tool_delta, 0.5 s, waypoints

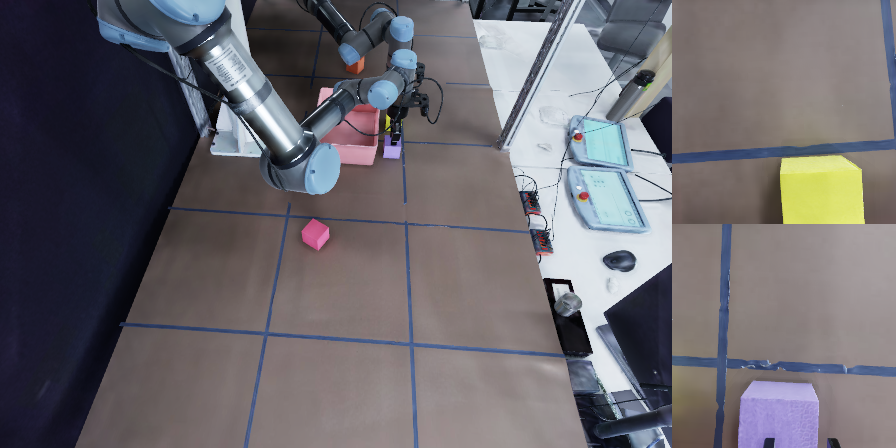R 208 931 1034, 2 100 1, -3 1 -100, 38. L 221 933 1220, 2 100 -1, -14 -1 -99, 38. Camera 1017, 0 82 58, 100 0 0

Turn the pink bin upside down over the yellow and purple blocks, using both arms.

R489539499504510481483 L489461498496510519482
